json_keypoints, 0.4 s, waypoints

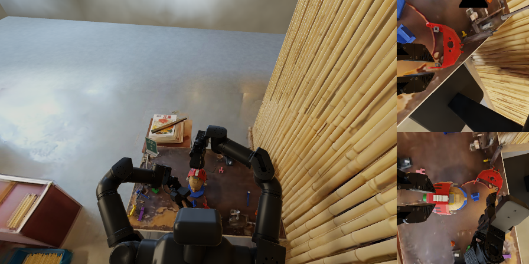R 489 8 278, 0 0 -100, 21 98 0, 24. L 279 44 85, -41 -45 -79, -76 65 2, 23. Camera -99 -3 1261, 66 1 -75, 5 -100 2
{"right": {"points": [488.4, 8.4, 397.7, 484.2, -13.2, 277.7, 493.7, 30.1, 277.7]}, "left": {"points": [327.9, 98.2, 179.9, 262.4, 57.8, 85.3, 294.9, 30.1, 84.3]}}

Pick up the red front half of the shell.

{"right": {"points": [488.4, 8.6, 397.7, 484.2, -13.1, 277.7, 493.6, 30.0, 277.7]}, "left": {"points": [307.1, 77.3, 138.6, 241.7, 37.1, 44.0, 274.2, 9.4, 43.0]}}
